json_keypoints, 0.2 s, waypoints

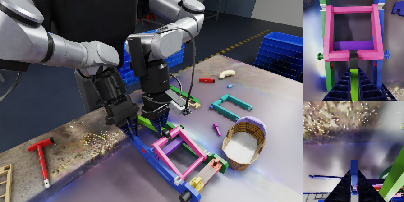R 343 -88 57, 46 2 -89, -4 100 1, 14. L 408 -16 101, 27 0 -96, 3 -100 1, 16. Camera 720 -321 550, -61 51 -60, 64 77 0
{"right": {"points": [287.6, -90.6, 163.8, 343.3, -104.7, 57.1, 341.9, -70.8, 57.3]}, "left": {"points": [376.5, -16.2, 216.2, 409.1, -34.3, 100.7, 407.9, 1.7, 100.4]}}

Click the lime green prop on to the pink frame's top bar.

{"right": {"points": [287.4, -90.6, 163.8, 342.9, -97.7, 57.1, 342.0, -77.7, 57.3]}, "left": {"points": [377.6, -15.3, 211.2, 409.7, -25.1, 95.6, 409.0, -5.1, 95.4]}}
